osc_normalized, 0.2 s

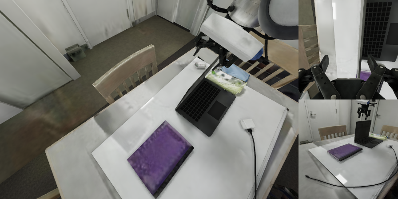R 755 -181 244, 16 -2 -99, -98 -10 -16, 88. Camera 655 194 544, 34 -29 -89, -65 -76 0

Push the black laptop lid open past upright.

[0.027, 0.003, -0.137, -0.006, 0.001, -0.004, -0.99]
